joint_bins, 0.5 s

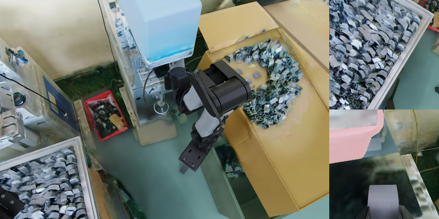R joints -26 90 9 53 15 7, 275 -409 37, 66 -60 -45, -67 -74 1, 21. L joints 12 77 97 -85 5 11, 270 271 296, 44 0 -90, 1 -100 0, 98. Camera 0 22 808, 23 -32 -92, -79 -61 1

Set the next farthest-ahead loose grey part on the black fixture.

126 144 136 133 117 123 35 128 128 128 128 128 128 255
